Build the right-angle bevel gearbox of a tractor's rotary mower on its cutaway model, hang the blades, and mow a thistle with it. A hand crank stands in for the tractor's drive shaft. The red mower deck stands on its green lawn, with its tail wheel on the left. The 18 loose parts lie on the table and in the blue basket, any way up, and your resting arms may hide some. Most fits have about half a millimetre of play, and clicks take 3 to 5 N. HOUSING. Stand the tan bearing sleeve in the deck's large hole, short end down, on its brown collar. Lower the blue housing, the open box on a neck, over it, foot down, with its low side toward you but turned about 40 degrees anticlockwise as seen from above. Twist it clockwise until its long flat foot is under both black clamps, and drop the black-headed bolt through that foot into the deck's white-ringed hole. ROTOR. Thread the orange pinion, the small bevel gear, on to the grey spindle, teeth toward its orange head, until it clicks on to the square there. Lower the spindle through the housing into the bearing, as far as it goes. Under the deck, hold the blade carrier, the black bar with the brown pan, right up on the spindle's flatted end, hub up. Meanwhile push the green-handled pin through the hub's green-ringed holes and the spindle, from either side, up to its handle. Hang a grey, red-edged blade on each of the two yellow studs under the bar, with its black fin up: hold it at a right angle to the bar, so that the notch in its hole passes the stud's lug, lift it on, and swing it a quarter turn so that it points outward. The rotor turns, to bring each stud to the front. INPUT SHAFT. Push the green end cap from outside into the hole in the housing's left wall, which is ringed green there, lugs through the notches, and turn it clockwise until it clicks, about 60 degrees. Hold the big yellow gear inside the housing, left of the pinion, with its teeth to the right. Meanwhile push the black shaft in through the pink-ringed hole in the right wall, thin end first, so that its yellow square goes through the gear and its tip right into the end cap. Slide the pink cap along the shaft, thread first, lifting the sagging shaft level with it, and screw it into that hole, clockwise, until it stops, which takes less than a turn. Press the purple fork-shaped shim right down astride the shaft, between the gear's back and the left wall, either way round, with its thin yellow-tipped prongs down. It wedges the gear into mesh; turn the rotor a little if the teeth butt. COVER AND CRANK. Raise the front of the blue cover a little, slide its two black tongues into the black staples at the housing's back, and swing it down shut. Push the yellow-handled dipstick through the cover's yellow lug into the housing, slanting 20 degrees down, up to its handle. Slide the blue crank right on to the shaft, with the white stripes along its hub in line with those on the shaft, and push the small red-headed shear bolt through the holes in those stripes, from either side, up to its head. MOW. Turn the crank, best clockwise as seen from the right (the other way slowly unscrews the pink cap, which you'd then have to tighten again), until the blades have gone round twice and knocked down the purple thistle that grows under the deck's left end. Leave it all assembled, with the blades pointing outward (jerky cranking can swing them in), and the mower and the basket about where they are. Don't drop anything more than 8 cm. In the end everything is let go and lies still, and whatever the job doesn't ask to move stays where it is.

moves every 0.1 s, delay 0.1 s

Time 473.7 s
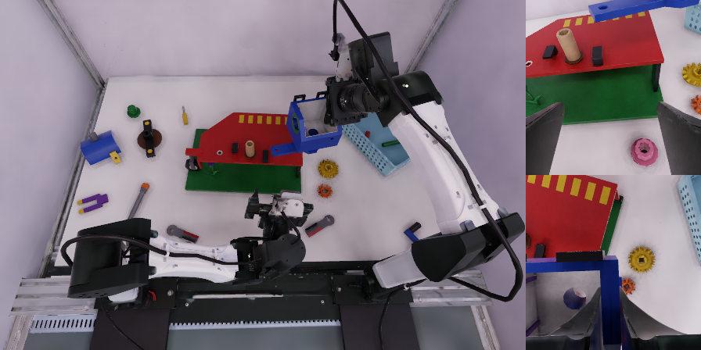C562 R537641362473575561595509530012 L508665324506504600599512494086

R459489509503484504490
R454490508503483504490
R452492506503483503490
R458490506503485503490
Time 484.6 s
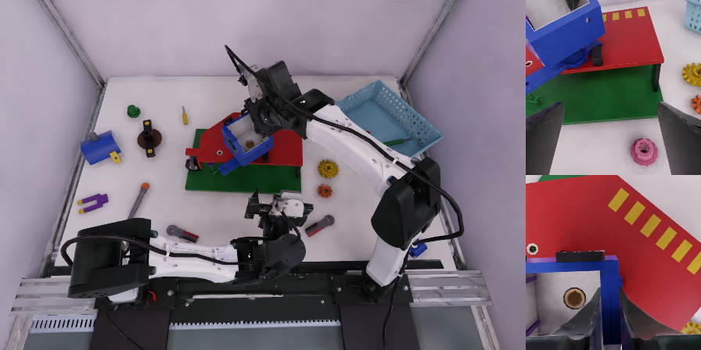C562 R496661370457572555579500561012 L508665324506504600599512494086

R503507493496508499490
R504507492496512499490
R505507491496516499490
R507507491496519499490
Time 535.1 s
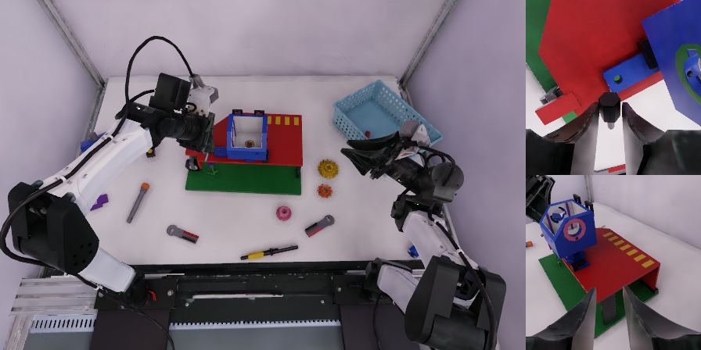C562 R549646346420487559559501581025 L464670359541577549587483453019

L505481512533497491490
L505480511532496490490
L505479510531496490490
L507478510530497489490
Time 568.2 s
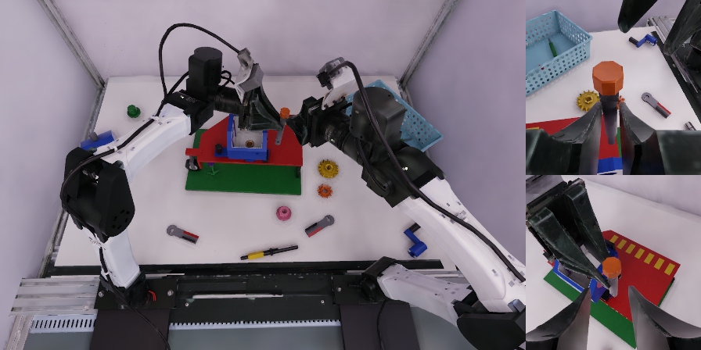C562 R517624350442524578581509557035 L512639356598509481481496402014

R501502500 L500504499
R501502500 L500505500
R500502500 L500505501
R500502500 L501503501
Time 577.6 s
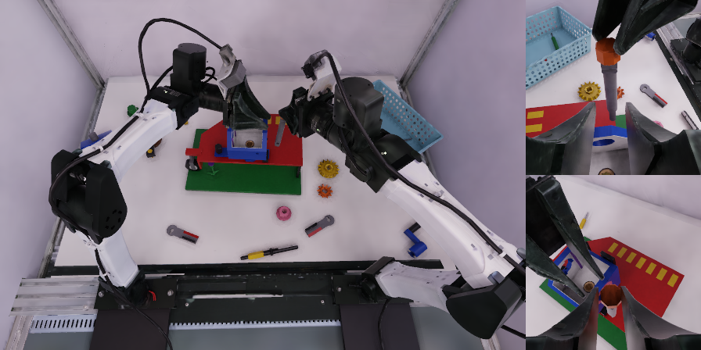C562 R512627357443525578582509557020 L504638357598510481481495402026

L501504501
L501504501
L501504501
L501504501
L501504501
L501504501
L500504501
L500504501
L500504501
L501504501
L501504501
R515495501501503500490 L489503504498499502540
R529489503502507500490 L477503507498498503540
R531487502502507500490 L475502507498499503533
R537480498504509500490 L482498498496497504506
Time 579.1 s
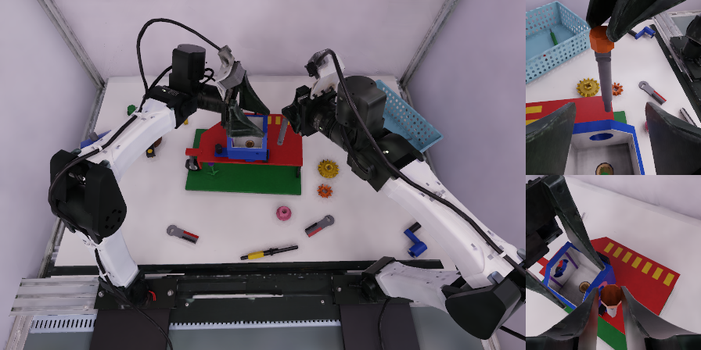C562 R517626359447525581584509553020 L500640358598512483484494402066

R537474494506508501490 L494498486493497506500
R539473493506509500490 L503500476490497507500
R543471493507510500490 L510491468490493509500
R543472492508510499490 L515479461491489509500
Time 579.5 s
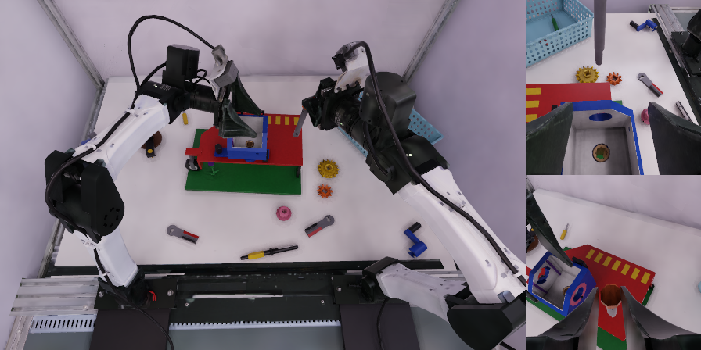C562 R527618359453520586589509546020 L498642356598516485487485402069

R538477491507509499490 L516472462493487508500
R536479490506509498490 L521476465496485506500
R534480489506509498490 L526485472498483505500
R533482489505509498490 L529496477497483505500
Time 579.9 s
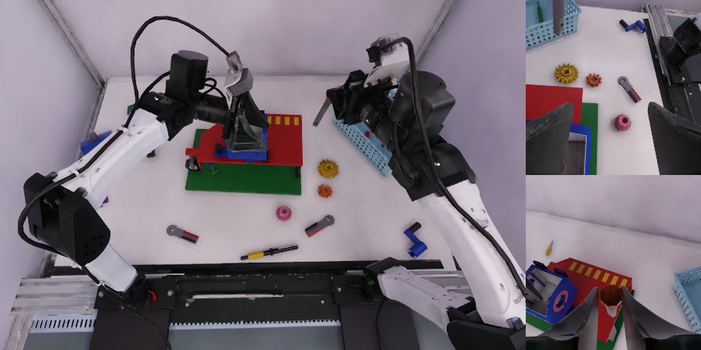C562 R538611358462513591592507538020 L505636343597523492497479402069

R533483488505509498490 L533504481499483504500
R533482486505509498490 L534505486503484502500
R532483486505509498490 L533506488505484501500
R530485485505509498490 L533505488507486499500
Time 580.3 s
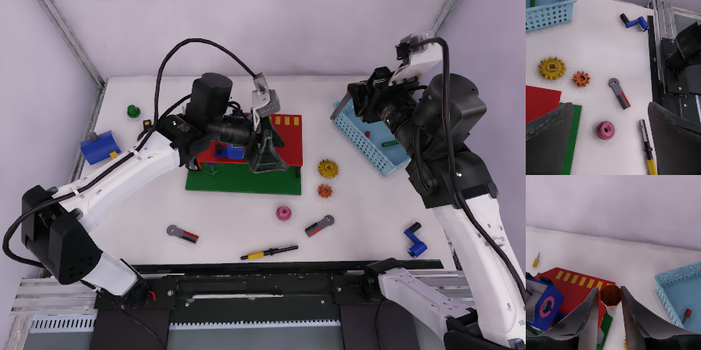C562 R548605355470507595595505530020 L516644334595531500508476403069

R528487484505509498490 L532504489509486498500
R527488484504508497490 L531504488510487497500
R521493489503507497490 L522495495509489496500
R520494489502506497490 L521495494509489495500
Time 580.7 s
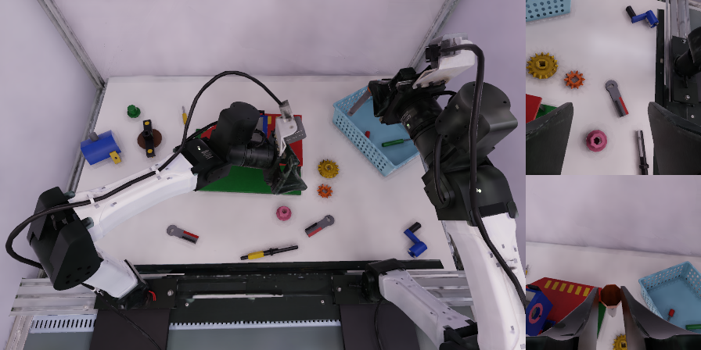C562 R556600351478501597597504522020 L526652326593536507515480403069

R518495488502506498490 L522498493509489495500
R521494486502507498490 L526506487510489495500
R516494488502506498490 L522501488508492495500
R515493487502505497490 L522502489508492494500
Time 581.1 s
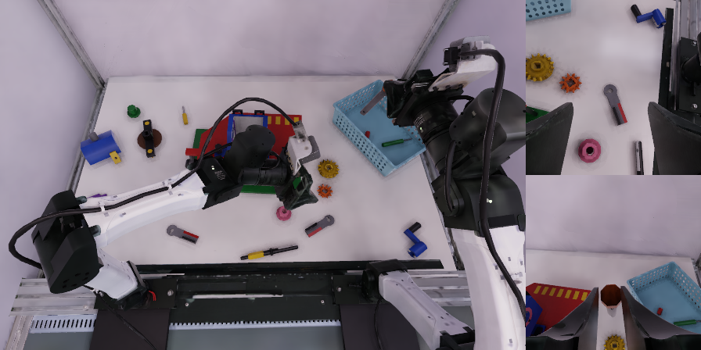C562 R561597348483499599599503517020 L532657320592537513519486403069

R514494488502505497490 L521505492508490494500
R518494486502507497490 L524514486509489495500
R514498490501505498490 L520512488507491496500
R513498489501505498490 L520515491507490495500
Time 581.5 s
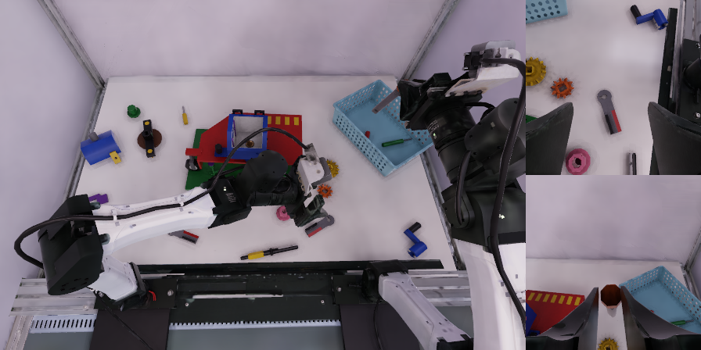C562 R565594345488494599599502512020 L537663313591537518522493403069

R513498489501505498490 L518516498507488494500
R514497487501506498490 L520521498508486493500
R514496486501506497490 L520528506507486494500
R513496487501506497490 L518528516506486493500
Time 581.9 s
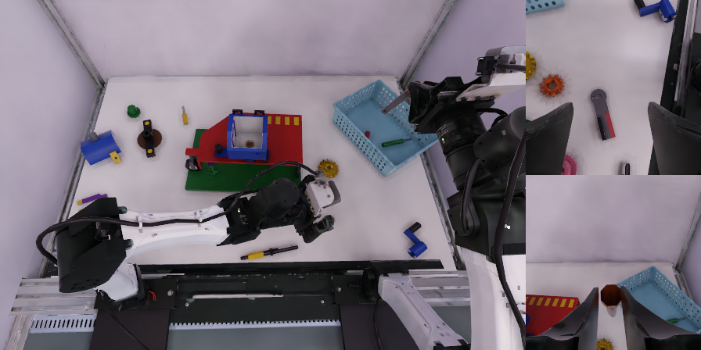C562 R568592342492492599600502508020 L541673309589537526528499404069

R513497487501506497490 L514524531505485491500
R510501491500504498490 L510518541504485490500
R508503494499503498490 L507514545504487490500
R505504497 L504509548503488490500
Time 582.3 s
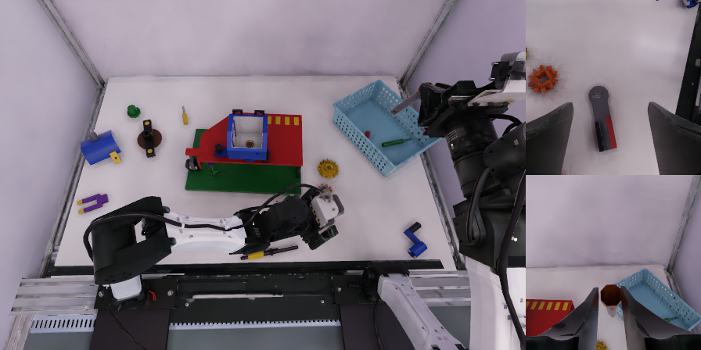C562 R571590339497490599600501504020 L544686315586537534536501407069

R501505498 L502508548503489490500
R500504498 L502507543503490491500
R500503498 L503503536503492491500
R501503498 L503499531503493491500
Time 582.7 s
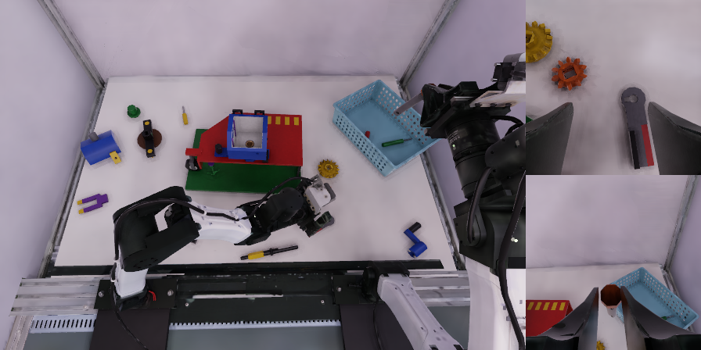C562 R572591339497491600600501503020 L542695326583537541544501410069

R501502499 L504494528503494490500
L504491526503494490500
L505491524503495491500
L506488518503496492500
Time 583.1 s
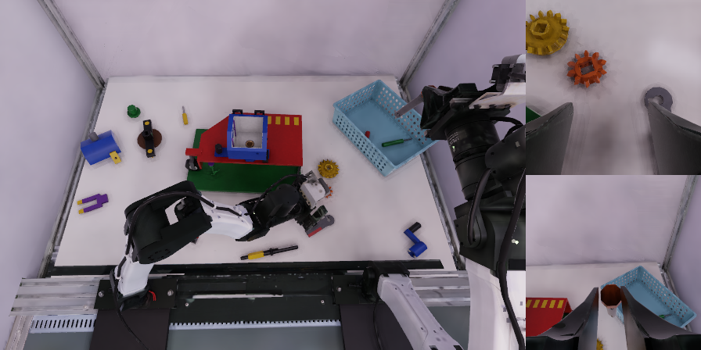C562 R572591339497492600600499503020 L540699332582535545548501412069

L506487516503497492500
L507486516503497492500
L506486517503497492500
L506489518503497492500
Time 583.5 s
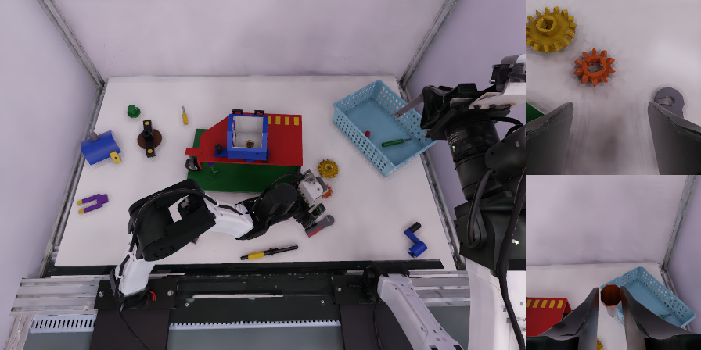C562 R572591339497492600600499503020 L540701334582535546549501413069

L506489517503497492500
L507486515503497492500
L508484513503498492500
L509481511503498492500
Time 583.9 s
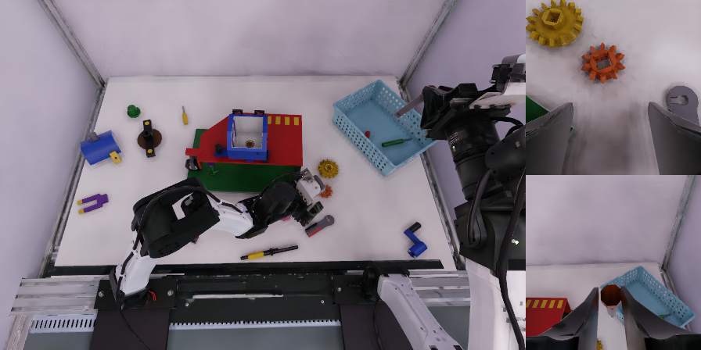C562 R572591339497492600600499503020 L539703335581535547550501413069

L509481511503498492500
L508481510503498492500
L508481511503498493500
L507483510502498493500
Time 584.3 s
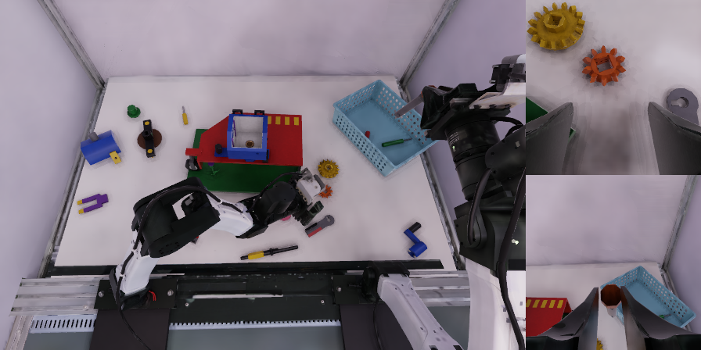C562 R572591339497492600600499503020 L540701336582533548550501414069

L505487507501499495500
L503494503
hold
L500502499
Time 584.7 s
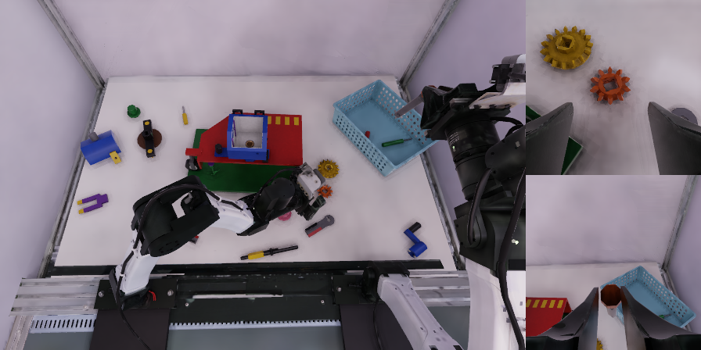C562 R572591339497492600600499503020 L541698338583528549551500414069

L500503499
L500502499
L500502499
L500502499
L499502499
L499502499
L499502499
L499502499
hold
hold
hold
hold
L499502499
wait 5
L505506506502499501500
L510510510504498501500
L512512513505498501500
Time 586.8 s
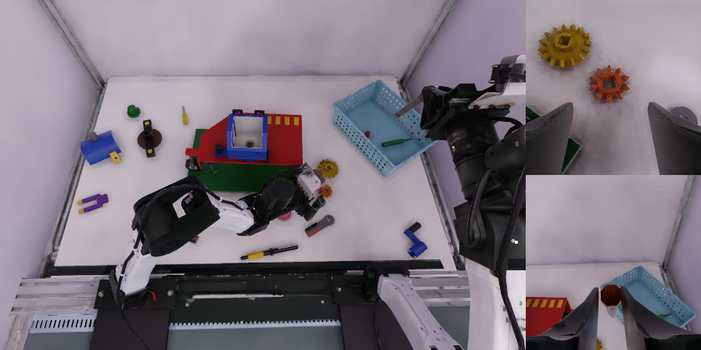C562 R572591339497492600600499503020 L542700339582529549551499414069

L513510513504498500500
L512503510504498499500
L513497510503499497500
L512496509503499496500
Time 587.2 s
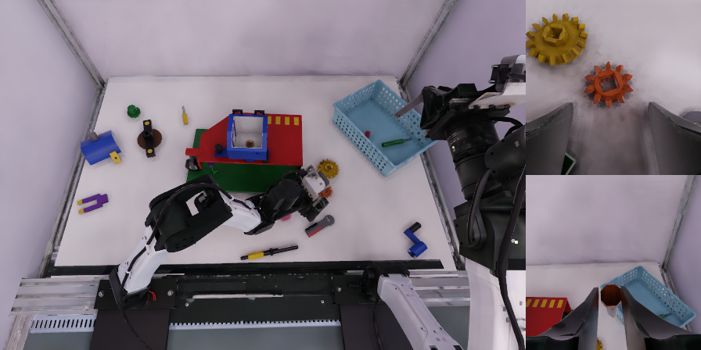C562 R572591339497492600600499503020 L545705341582531549551501414069

L511497508502499497500
L510499507502499497500
L510498507502499497500
L508500507502499497500
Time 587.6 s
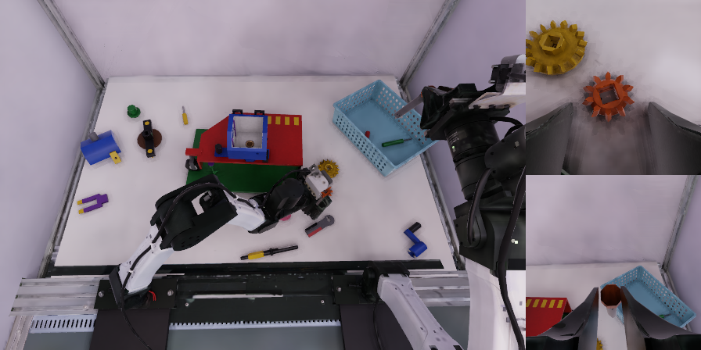C562 R572591339497492600600499503020 L547706342582529549551501414069

L506500505
L503500504
L502500503
L501500503
